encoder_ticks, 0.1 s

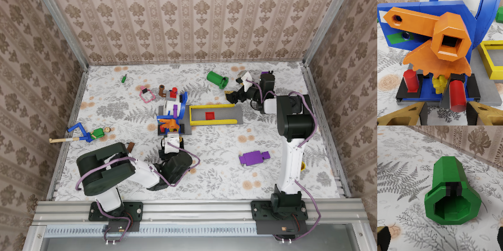R joints 1 130 73 32 -44 -19, 545 -178 56, 63 71 -32, 75 -66 0, 87. L joints -63 97 24 41 -64 -28, 269 92 78, 97 5 -26, 4 -100 -1, 32. Camera -158 1 948, 49 3 -87, 0 -100 -3
2063,3531,2880,2410,1546,1836,87,1328,3153,2326,2515,1324,1728,32

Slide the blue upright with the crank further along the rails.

2063,3531,2880,2410,1546,1836,88,1353,3191,2354,2556,1353,1757,33
